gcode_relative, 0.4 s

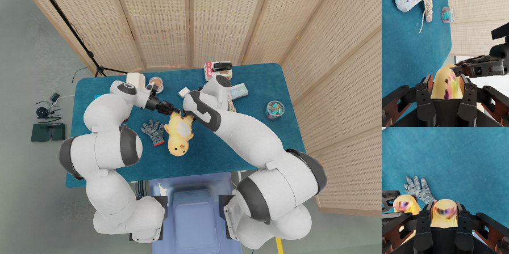R 459 17 199, -10 41 -91, -40 -85 -34, 34. L 483 90 208, -28 -90 -33, -9 -32 94, 46. Camera 75 20 1170, 32 -1 -95, -2 -100 0

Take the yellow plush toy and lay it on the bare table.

T1 G91 G1 X0.5 Y-0.8 Z0.1 A0.0 B0.0 C-0.2 S0.4
T2 G91 G1 X0.2 Y0.4 Z0.0 A0.0 B-0.2 C-0.1 S0.4
